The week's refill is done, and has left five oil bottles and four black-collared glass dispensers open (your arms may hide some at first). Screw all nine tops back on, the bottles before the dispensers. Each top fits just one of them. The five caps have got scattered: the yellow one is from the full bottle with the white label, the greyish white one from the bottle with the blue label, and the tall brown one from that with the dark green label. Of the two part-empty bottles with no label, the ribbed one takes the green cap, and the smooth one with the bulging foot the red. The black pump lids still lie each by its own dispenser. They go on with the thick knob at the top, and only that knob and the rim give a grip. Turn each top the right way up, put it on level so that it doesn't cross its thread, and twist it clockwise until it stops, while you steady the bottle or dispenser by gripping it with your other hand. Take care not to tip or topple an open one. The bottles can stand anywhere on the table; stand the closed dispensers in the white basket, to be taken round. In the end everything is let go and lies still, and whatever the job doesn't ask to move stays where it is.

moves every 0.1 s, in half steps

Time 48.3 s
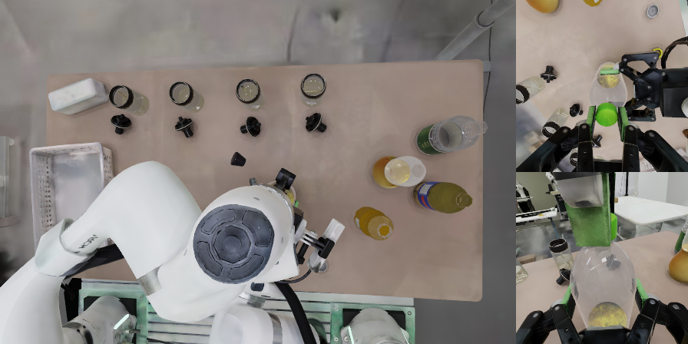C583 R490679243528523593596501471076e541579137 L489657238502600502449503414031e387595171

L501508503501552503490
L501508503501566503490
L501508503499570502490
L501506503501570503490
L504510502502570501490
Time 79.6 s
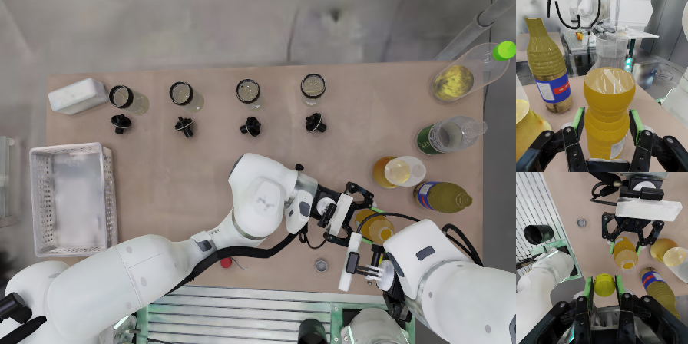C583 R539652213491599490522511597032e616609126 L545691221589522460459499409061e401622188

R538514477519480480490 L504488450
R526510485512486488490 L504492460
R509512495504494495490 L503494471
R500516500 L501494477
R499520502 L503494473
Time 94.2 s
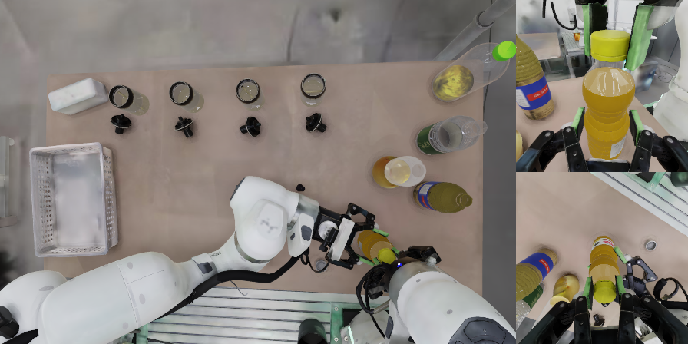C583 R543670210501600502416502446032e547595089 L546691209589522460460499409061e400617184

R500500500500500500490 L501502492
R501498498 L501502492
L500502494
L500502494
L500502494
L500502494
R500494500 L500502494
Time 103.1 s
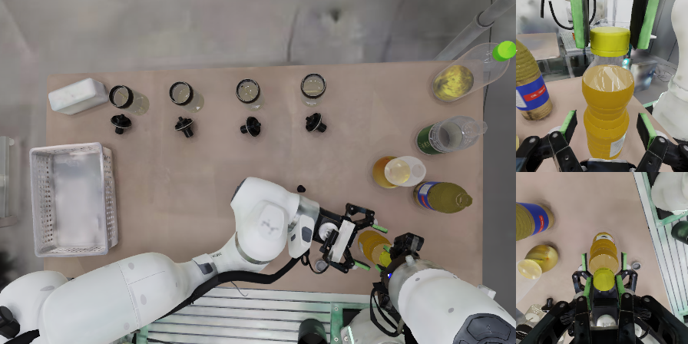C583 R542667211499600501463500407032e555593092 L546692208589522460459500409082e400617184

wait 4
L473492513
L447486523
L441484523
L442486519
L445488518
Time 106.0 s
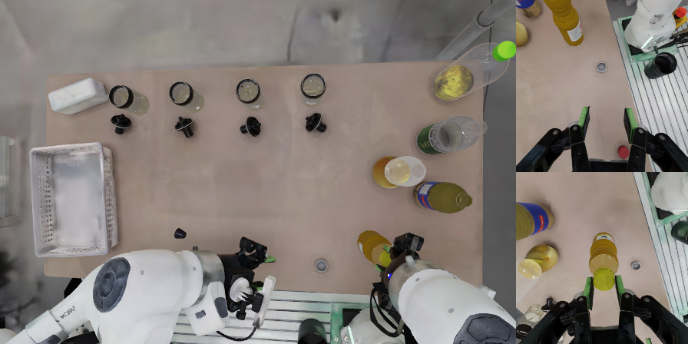C583 R542667211499600501463500407032e555593092 L484673199551584482472496404049e362579144

L445536486508496527500
L446536488506496526500
L453530489508496523500
L449542492507496525500
L447552493508496527500
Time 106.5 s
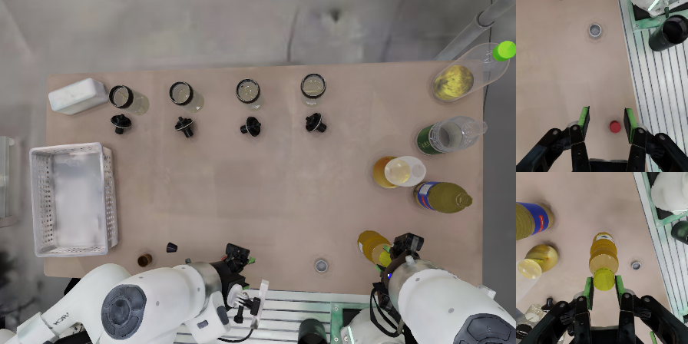C583 R542667211499600501463500407032e555593092 L471684196531594489477496403049e360578140

L449546492509496525500
L447544493509496525500
L449542492507496525500
L469526496505496515500
L477520499504498512500
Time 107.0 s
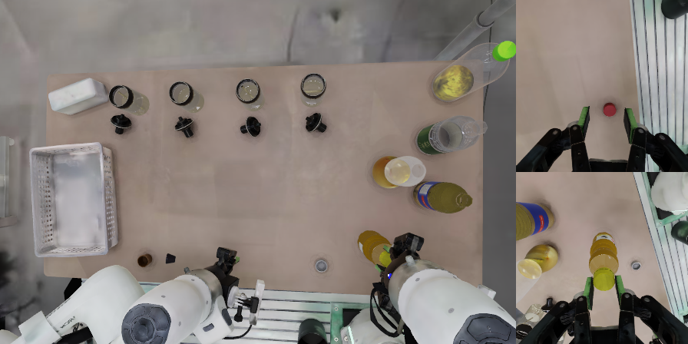C583 R542667211499600501463500407032e555593092 L461693194514599495480498402049e360578140

L475522498504498512500
L474526496503498514500
L481518499504498510500
L483516499502498510500
L485512500503498508500
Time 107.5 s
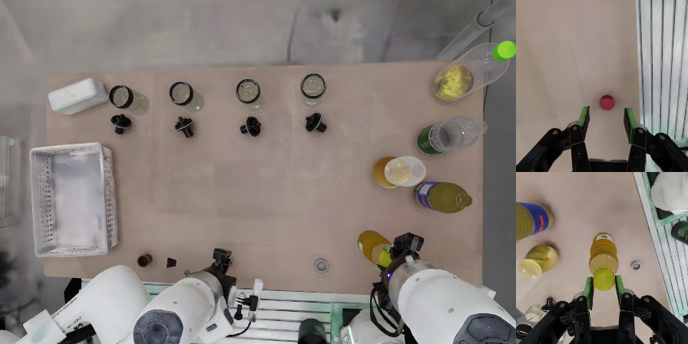C583 R542667211499600501463500407032e555593092 L456698193505600498481499402049e361578140

L487512499501500507500
L487512501501500507500
L485514500501498507500
L488510502502498505500
L494506500
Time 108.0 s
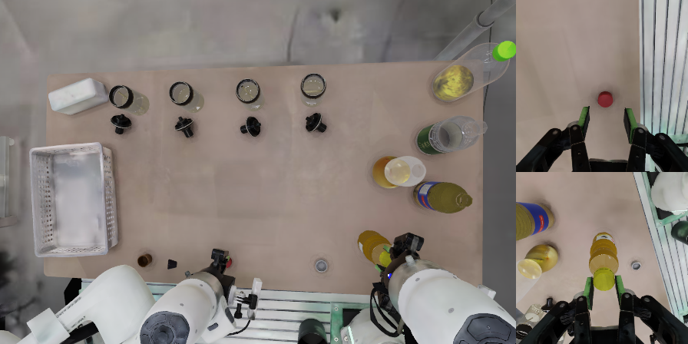C583 R542667211499600501463500407032e555593092 L453700192501600499482499402049e361579140

hold
hold
hold
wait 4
L497530503
L493558506502498501500
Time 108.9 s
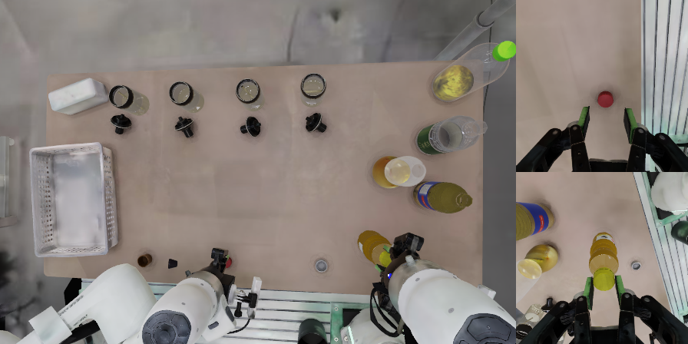C583 R542667211499600501463500407032e555593092 L452703193500600499482499402049e362579141

L495556507
L500534504
L502516501
L501520498
L500520500
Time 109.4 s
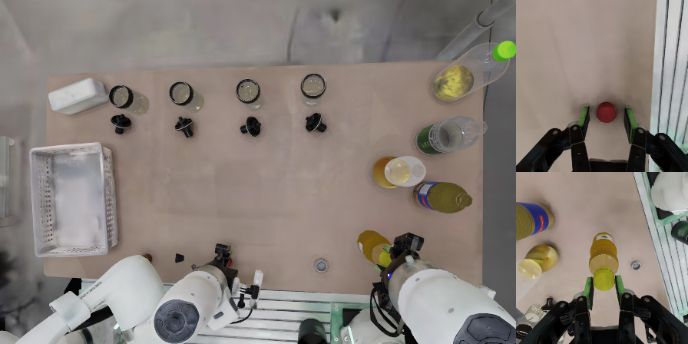C583 R542667211499600501463500407032e555593092 L452712193500600500483500401049e366580147

L501508503
hold
L500500500500500500460
L500500500500500500460
L500500500500500500460
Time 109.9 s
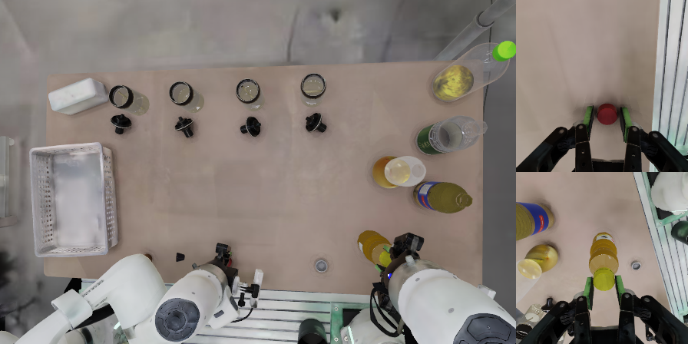C583 R542667211499600501463500407032e555593092 L452713193500600500483500401033e366580148

L500500500500500500462
L500500500500500500471
L500500500500500500472
L500500500500500500472
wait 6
L500486500
L500472500
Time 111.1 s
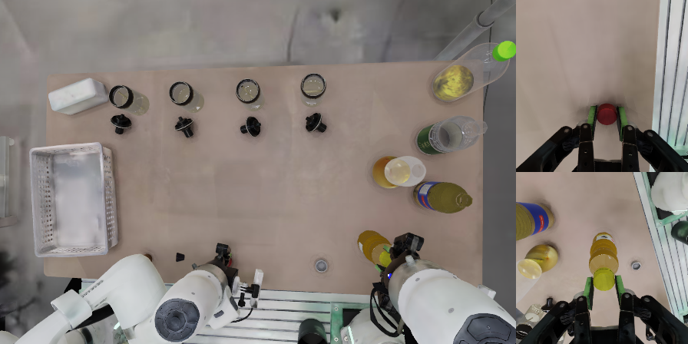C583 R542667211499600501463500407032e555593092 L452712193500600500483500401029e365580147

L498450499
L499442497499498502490
L501432498499484502490
L503428499498470499490
L501454498498480499490
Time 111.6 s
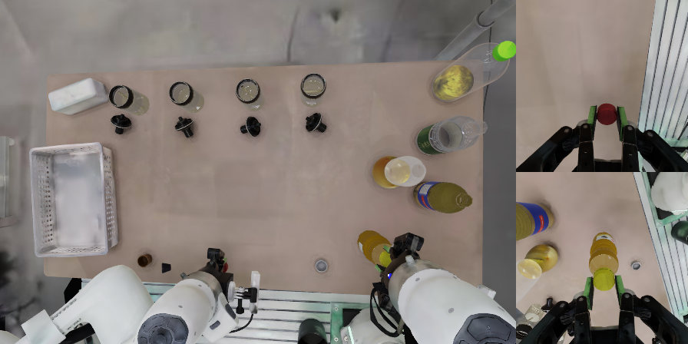C583 R542667211499600501463500407032e555593092 L453696194500600500496500400029e360578139

L499460497499478502490
L501456498499466502490
L504432502500462500490
L500430500500462500490
L501440498498462499490
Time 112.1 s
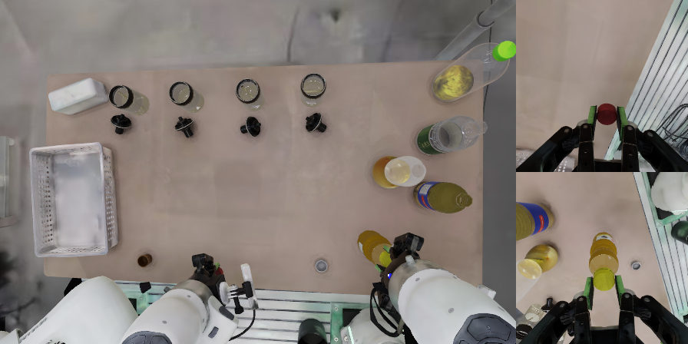C583 R542667211499600501463500407032e555593092 L453683194500600500527500404029e357578134

L504440500497462501490
R499502502500500500518 L504436500499462502490
R499502502500500500518 L503434499499462502490
R499474502500500500518 L503438499500462500490
R497446501498498499512 L500438500500462500490
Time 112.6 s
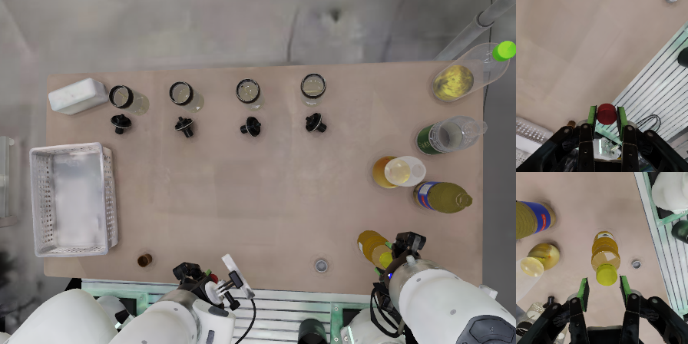C583 R542666211499600501463501407046e555593092 L454668195500600500556500417029e355578131

R494452519499490487537 L503438499500462500490
R490480539499480476533 L503436497497462501490
R485512552497476471530 L503436499497462501490
R488512554497476471522 L503436499499462502490
R493510549500478470514 L504438500500462500490
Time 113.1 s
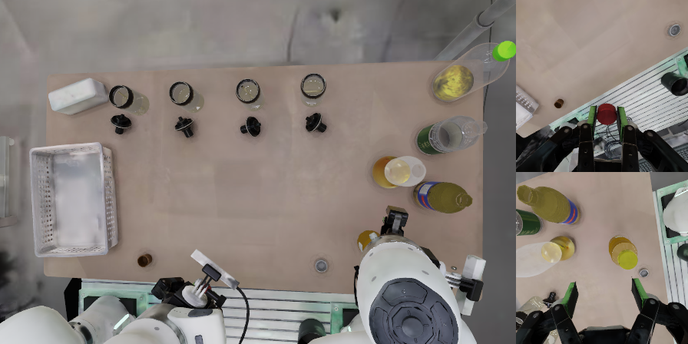C583 R540660222520598502482506402079e552586104 L455650196500600500584500445029e355578130

R488514545500478470506 L503438499500462500490
R490520539500482468500 L502438501500462500490
R493518538500484468500 L503436497497462501490
R495520533501486466500 L505438498497462501490
R497522529501488466500 L508440501497462501490
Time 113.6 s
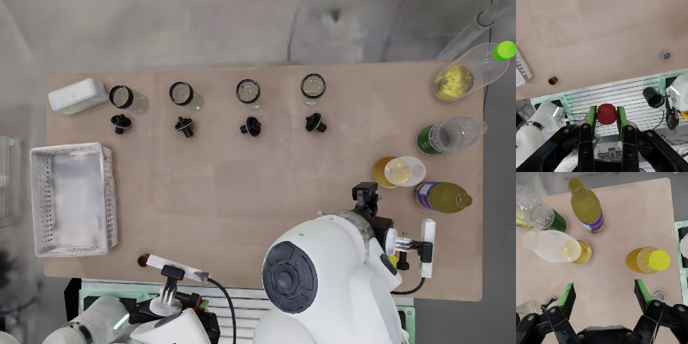C583 R537664231547588508500509400082e547581117 L456634196501600500598499479029e357578130

R498524525502488464500 L511448505500464500490
R497524523502490464500 L513454505499464502490
R498524521503490462500 L510476502499478502490
R497524523503490462500 L504494500
R497524523502490464500
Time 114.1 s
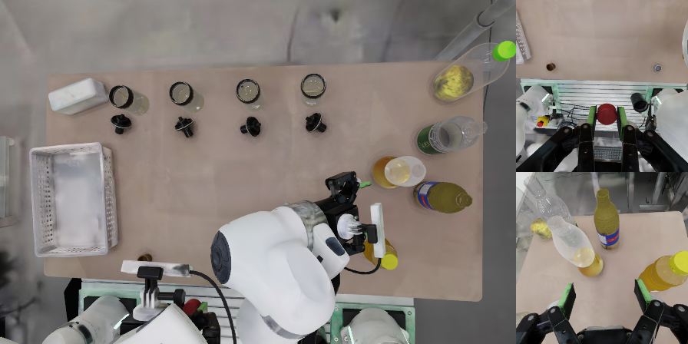C583 R537669237572568517514510401082e542579130 L458627197500600500600500499028e359578134

R499524523502490464500
R497522523502490464500
R497524523502490464500
R498522521501492466500
R497518518501494472500
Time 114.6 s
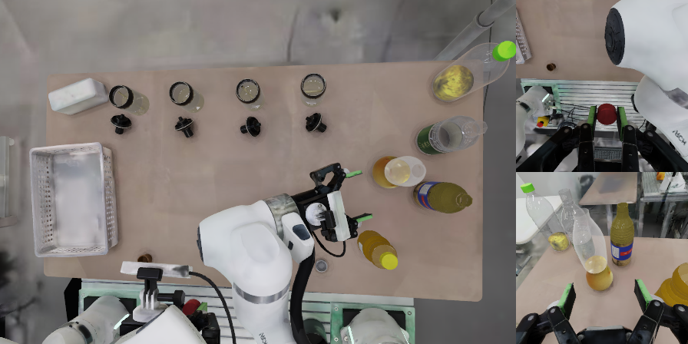C583 R536674243587542525525506403082e540579149 L458627197500600500600500499028e359578134

R496516514500494478500
R500508506501496487500
R501508503501496487500
R500508504499496487500
R499514508499496482500
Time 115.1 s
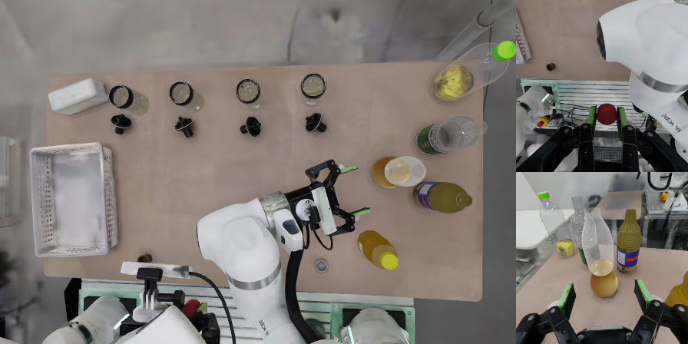C583 R535676246591530529530503405082e539582160 L458627197500600500600500499028e359578134

R499514508501496483500
R498510506499496487500
R498506499
hold
R503500497
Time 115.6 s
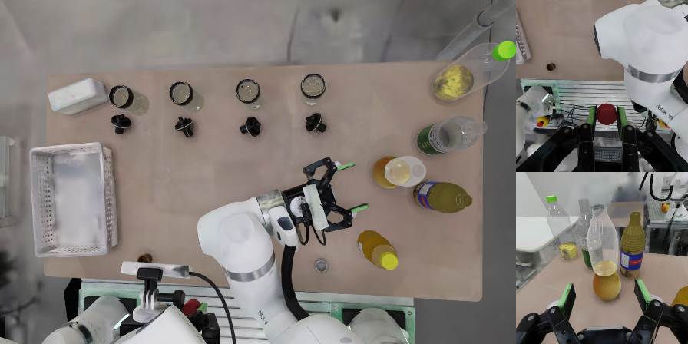C583 R535677247592523531532501405082e538584167 L458627197500600500600500499028e359578134

R504502495
R503502497
hold
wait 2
R529506508
R556510517
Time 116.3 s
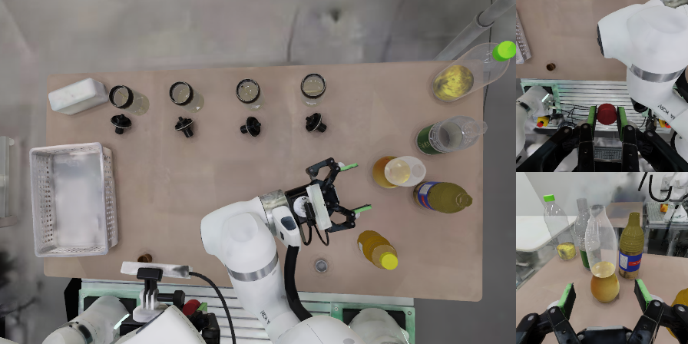C583 R538678247592523530531500405082e539584166 L458627197500600500600500499028e359578134

R570512525502500501500
R558506522
R549502518
R549500518
R549500518
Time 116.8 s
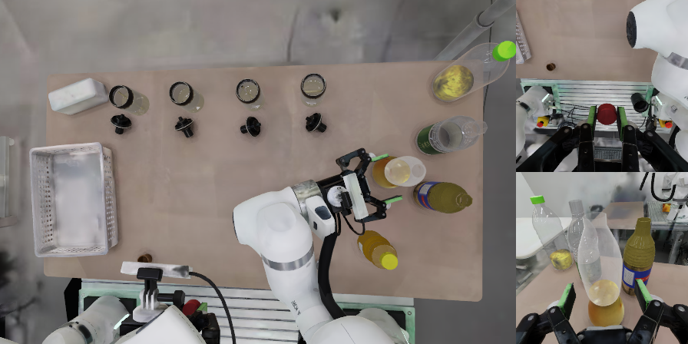C583 R553679252592524530531501405082e542582163 L458627197500600500600500499028e359578134

R535500515
R524500510
R508500506
R503500503
R499498502500500500460
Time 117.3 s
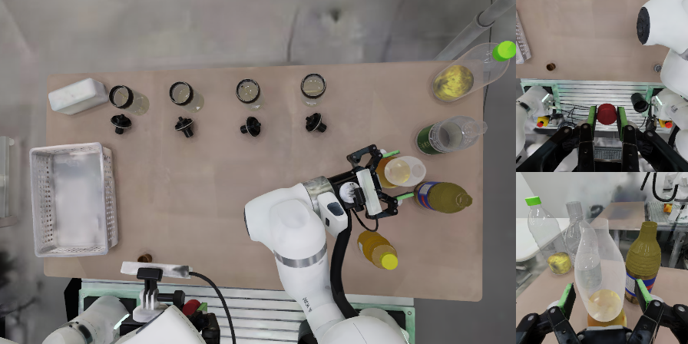C583 R558679254592524530531501405081e543582162 L458627197500600500600500499028e359578134

R499498502500500500460
R499498502500500500460
R499500502500500500460
R500500500500500500460
R500500500500500500460
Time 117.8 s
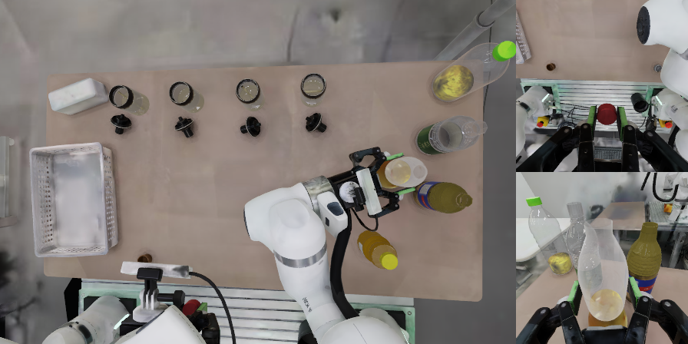C583 R557679254592524530531501405065e543581161 L458627197500600500600500499028e359578134

R500500500500500500460
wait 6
R494486498
R488470497
R463458489
R443460481500498500490
R450476479
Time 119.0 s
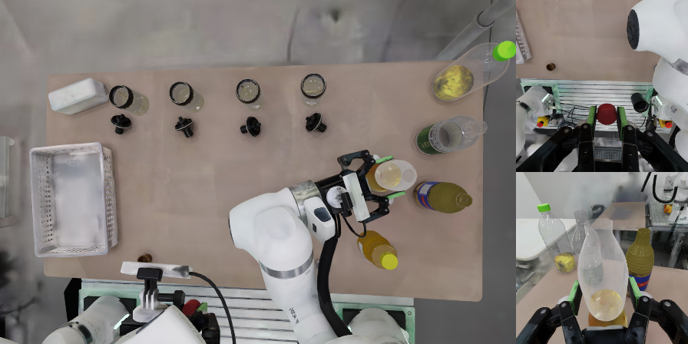C583 R549673251592524532532501405065e541580157 L458627197500600500600500499028e359578134

R455484477501490498490
R450490475501482498490
R443492470501478498490
R447492467501480498490
R449496472500478500490
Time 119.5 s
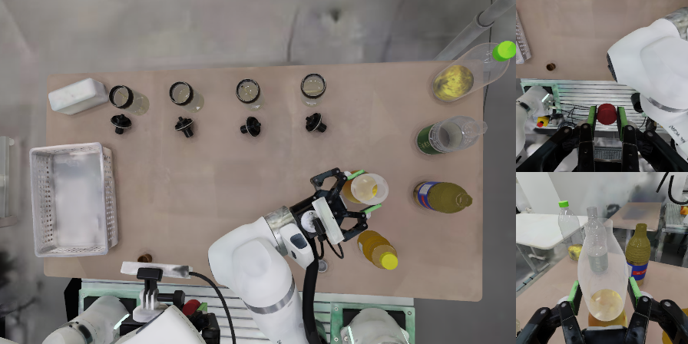C583 R536672245586524546547501412065e539579147 L458627197500600500600500499028e359578134

R448496474500478500490
R447494467500478500490 L509490504500488500490
R444496468500476500490 L516482509501476498490
R447498471500478500490 L520480510500476500490
R448494468501478498490 L520490515499476502490
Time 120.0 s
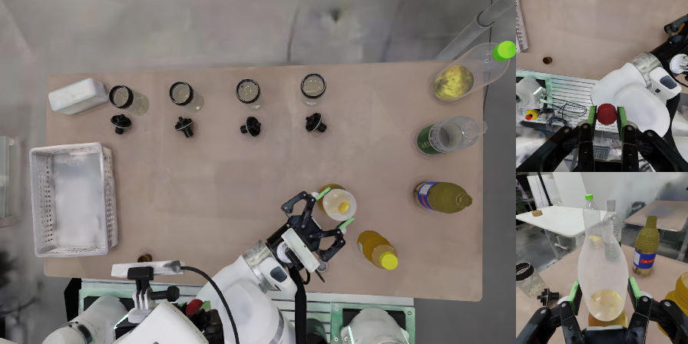C583 R523672238575524562563501423065e539579135 L460625198501600500599499511028e360578136

R445496471501476498490 L525494517499472502490
R447496471503478499490 L524496516500476500490
R450494468503478499490 L527502518502476501490
R443498470500476500490 L530508521501472503490
R445496471500478500490 L534510523499474502490
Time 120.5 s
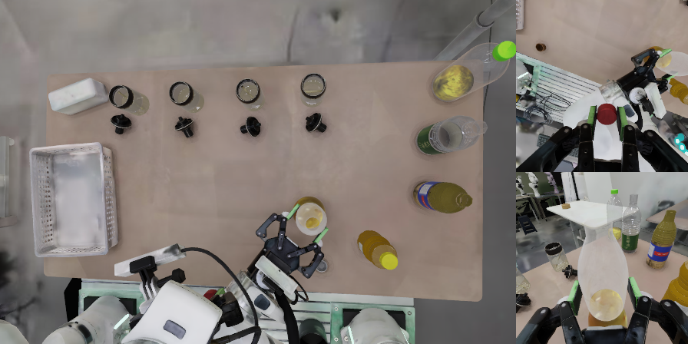C583 R507672230559524577579501439065e541580126 L467625203501600501593499537028e365580145

R457504473503482499490 L542520530498472499490
R459516479500482500490 L547524533500466500490
R469514487500486500490 L539520521502478501490
R489514495 L539522525501478503490
R500520504 L541522532502468501490
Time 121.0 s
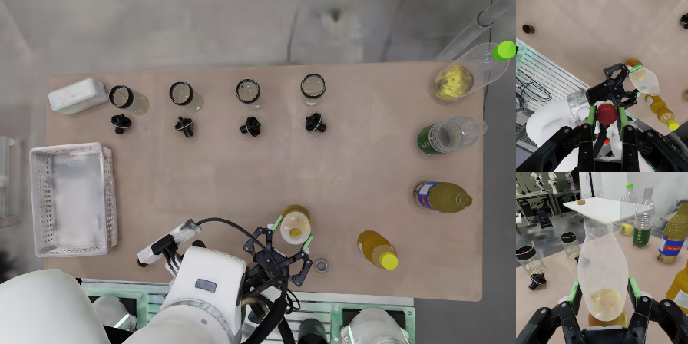C583 R500676226551525583585501448065e542580123 L475630209501600501582499557028e371583156

R498520504 L538522524500478500490
R498510504 L540526528499478502490
R497502501 L543520533502468501490
R498504499 L539518521501476503490
L539528525499476502490
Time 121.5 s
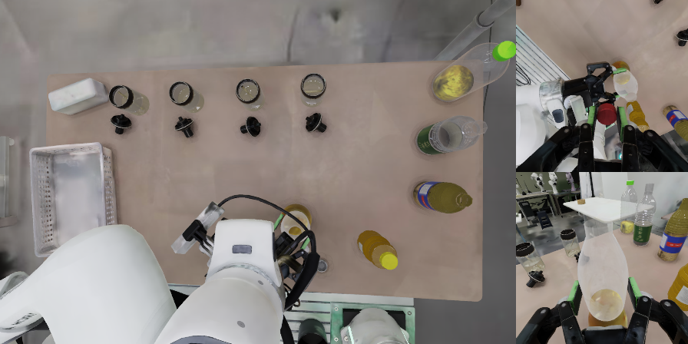C583 R500679226551524583585501448065e540580128 L487637217500600500565500576028e380590167

L541522532502468501490
L536518524500478500490
L536526522499480502490
L530516526501476503490
L536518524501476503490
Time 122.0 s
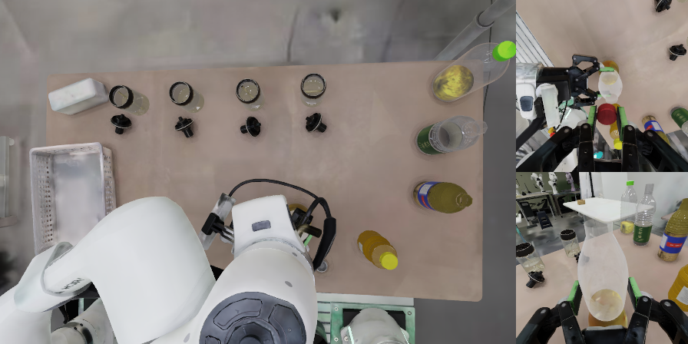C583 R500679226551524583585501448065e539580128 L494641223500600501548499588028e388597173

L525520513499486502490
L507518505
L496516498
L498526499
L502520501
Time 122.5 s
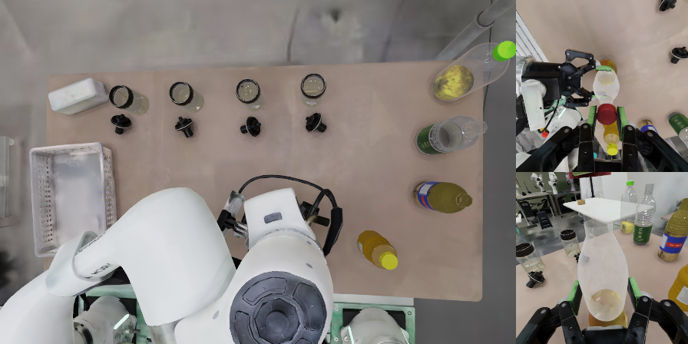C583 R500679226551524583585501448065e539580128 L497647224500600500543500590028e391600174

L500512500
L501510498
L501518498
L500520500
L500518500
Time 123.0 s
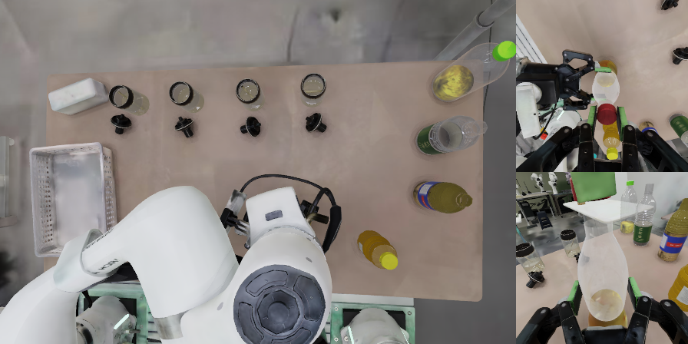C583 R500679226551524583585501448065e539580128 L497650224500600500543500590028e391600175

L500510500
L501506498
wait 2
L500504500
L500504500
hold
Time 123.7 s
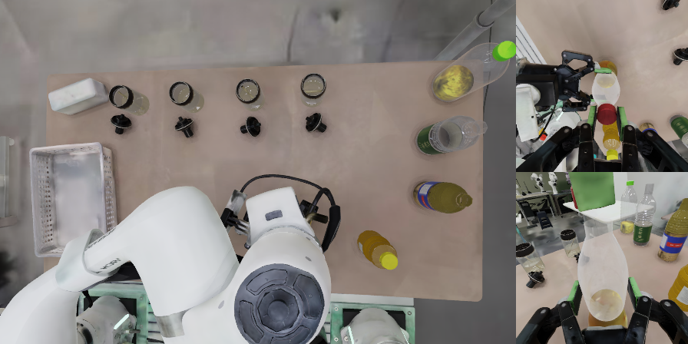C583 R500679226551524583585501448065e539580128 L497651224500600500543500590028e390600174

hold
hold
L498506499
L496512500
L496512500
L497510501
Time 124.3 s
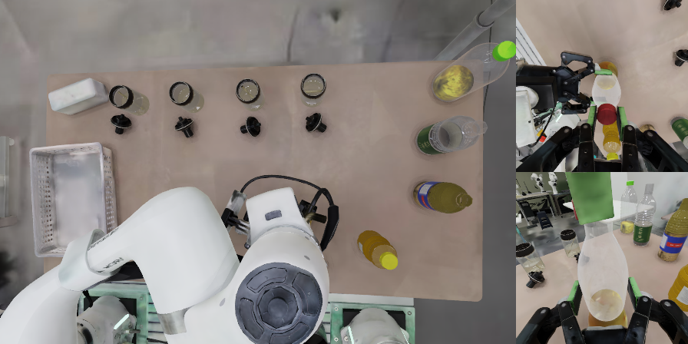C583 R500679226551524583585501448065e539580128 L497653224499600500542500591028e389599174

L498510499
L500512500
L498512499
L495516502
L495516502
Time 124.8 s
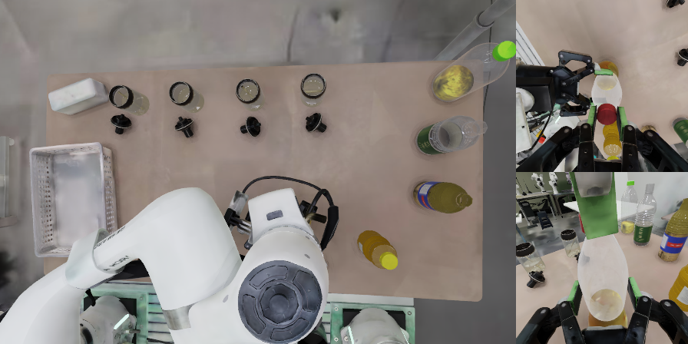C583 R500679226550524583585501448065e539580129 L497656224500600500543500590028e389598174

L497506503
L497504503
L497504503
L497504503
L497504503
L497504503
L500500500
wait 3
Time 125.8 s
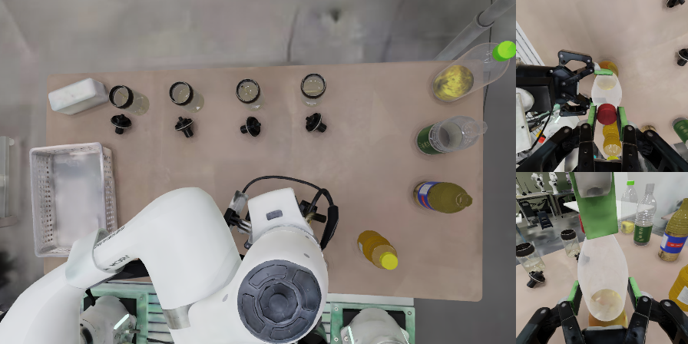C583 R500679226550524583585501448065e539580129 L497656224500600500543500591028e389598174

hold
hold
L500504500
L500504500
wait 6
L500528500501520498490
L500530500501540498490
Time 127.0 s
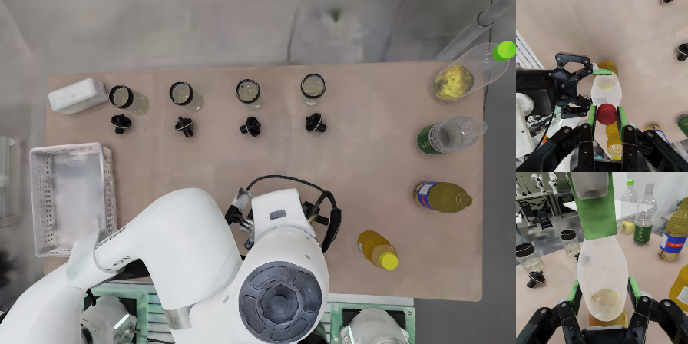C583 R500679226551524583585501448065e539580129 L498656224501600501552499586028e389598174

L498526499500556500490
L498520499499566502490
L498514499499578502490
L498510499497586501490
L497510501499588502490
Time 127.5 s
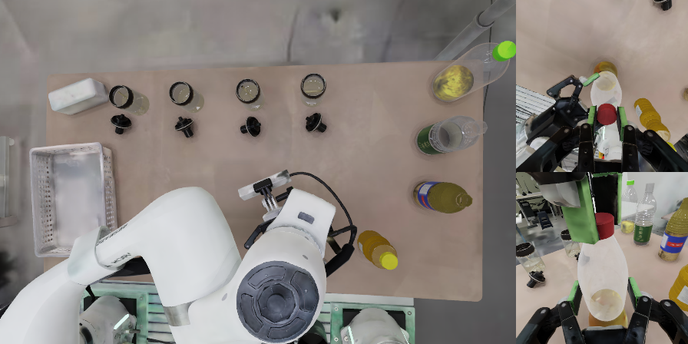C583 R500679226550524583585501448065e539580129 L498657224501600501595498533028e388598175

L497508501499588502490
L497512501499588502490
L497512501497588501490
L497514501499588502490
L497516501499588502490
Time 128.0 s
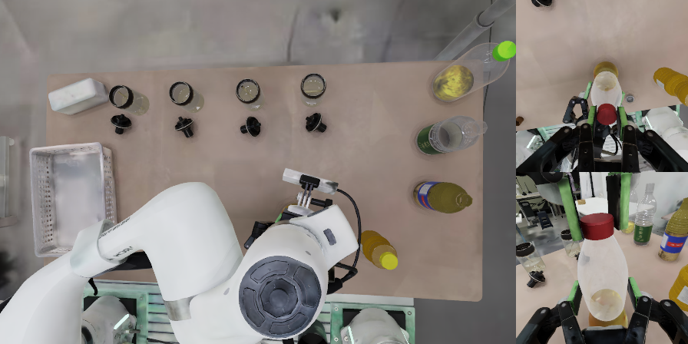C583 R500679226550524583585501448065e539580129 L498657224501600500597499474028e388600177

L497518501502622501490
L498516499500636500490e496508516
L497520501500670500490e492508518
L497524501499658502490
L500500500500500500490
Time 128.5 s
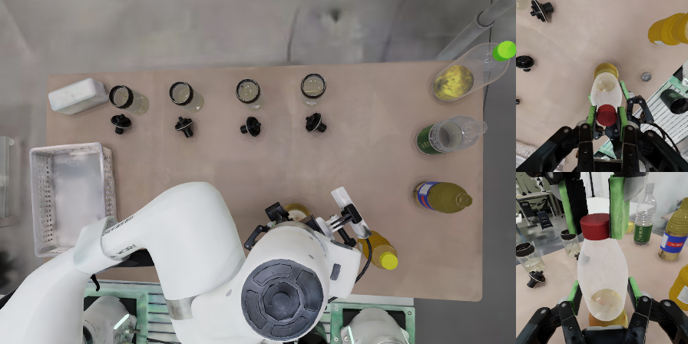C583 R500679226550524583585501448065e539580129 L498657224502600500556499417029e387601179

L500500500500500500490
L501498498500516500490
L500498500500512500490
hold
hold
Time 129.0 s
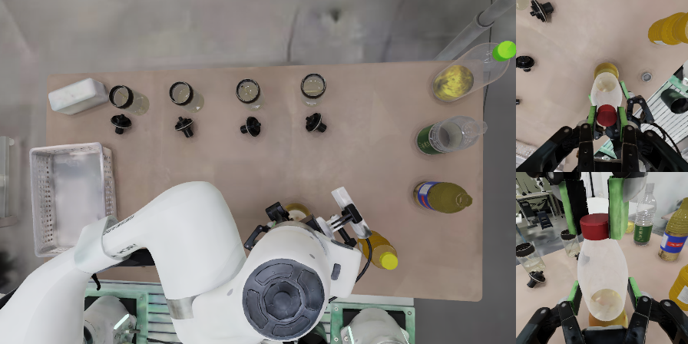C583 R500679226550524583585501448065e539580129 L498657224501600500553499415028e388601179

hold
hold
L500502500
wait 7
L500530500
L500532500
L501530498500512500490
L501524498499524502490
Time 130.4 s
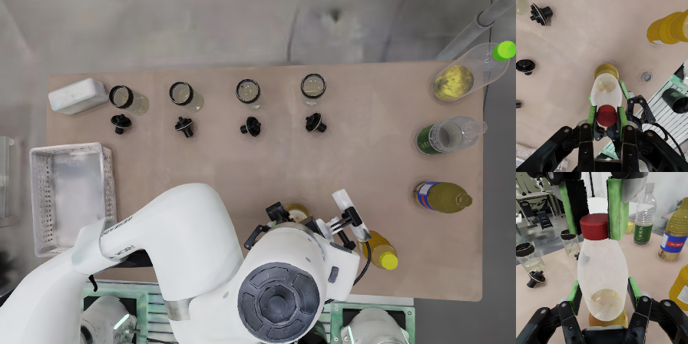C583 R500679226550524583585501448065e539580129 L499658224503600501551499414028e386600179

L500518500499528502490
L500500500500500500490
L500500500500500500490
hold
hold
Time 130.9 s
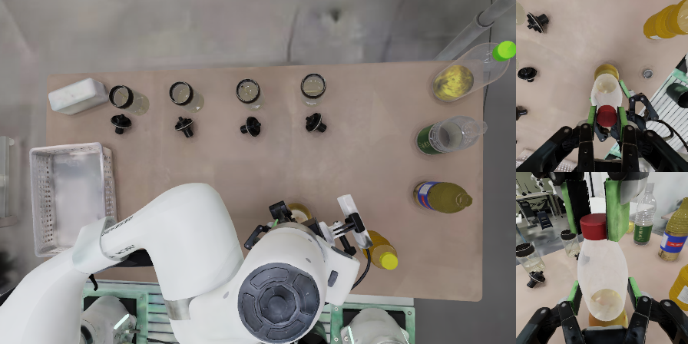C583 R500679226551524583585502448065e539580129 L499658224503600501542500409029e386600179

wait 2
L500496500
L500492500
L500494500
L500494500
L500494500
L500494500
L500494500
L500494500
L500494500
L500494500
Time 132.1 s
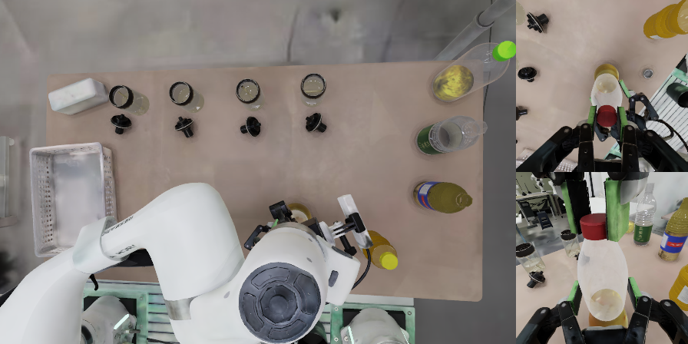C583 R500679226551524583585502448065e539580129 L499658224502600501542500409028e387600179

L500494500500500500521
L500494500500500500521
L500496500500500500521
L501504498500500500514
L503514497500500500506
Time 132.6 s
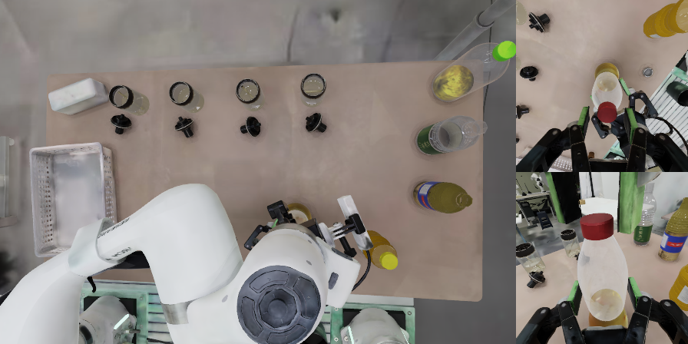C583 R500679226551524583585502448065e539580129 L499656224502600501542500409049e387600179

L504506500
hold
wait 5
L500470500
L500440500
L498420499
